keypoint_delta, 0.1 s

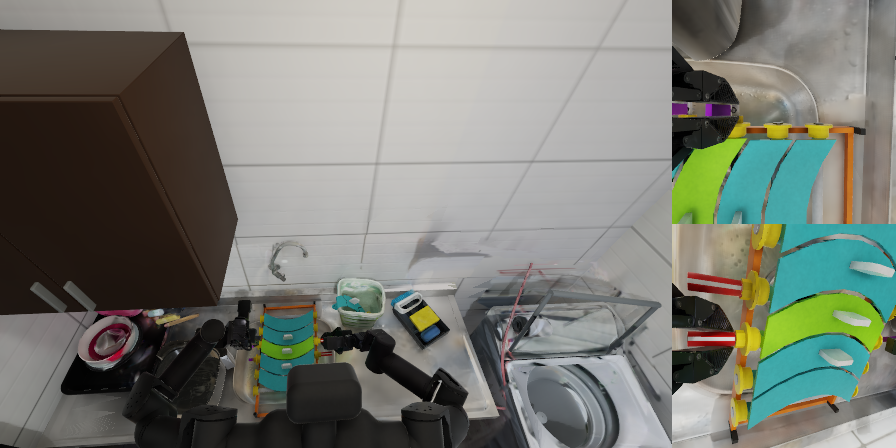R -15 1309 559, -58 75 32, -7 -44 90, 16. L -318 1274 529, -2 97 24, 100 0 7, 13. Camera 1352, 2 72 70, 100 -3 0

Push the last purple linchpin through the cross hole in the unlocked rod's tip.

R500500500499493514501507485 L500504501485500499512500501
